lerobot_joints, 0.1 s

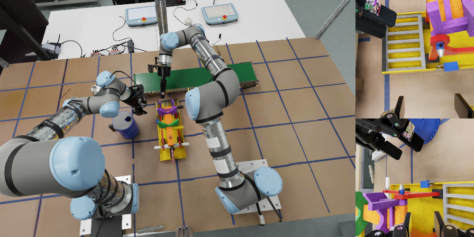R joints 106 -31 36 -44 -66 -80, 528 33 128, -79 18 -59, 60 2 -80, 32. L joints -91 -99 -120 -50 68 91, 471 139 117, 0 -41 -91, -100 2 0, 65. Camera -36 -11 1019, 42 -3 -91, -11 -99 -2
{"right_j1.pos": 106.0, "right_j2.pos": -31.1, "right_j3.pos": 36.3, "right_j4.pos": -43.9, "right_j5.pos": -65.8, "right_j6.pos": -80.1, "right_grip.pos": 37, "left_j1.pos": -90.9, "left_j2.pos": -98.7, "left_j3.pos": -120.1, "left_j4.pos": -50.4, "left_j5.pos": 68.1, "left_j6.pos": 90.9, "left_grip.pos": 75}

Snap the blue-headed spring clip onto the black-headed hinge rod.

{"right_j1.pos": 106.0, "right_j2.pos": -31.1, "right_j3.pos": 36.3, "right_j4.pos": -43.9, "right_j5.pos": -65.8, "right_j6.pos": -80.1, "right_grip.pos": 37, "left_j1.pos": -93.8, "left_j2.pos": -95.2, "left_j3.pos": -131.1, "left_j4.pos": -39.8, "left_j5.pos": 66.8, "left_j6.pos": 83.2, "left_grip.pos": 75}
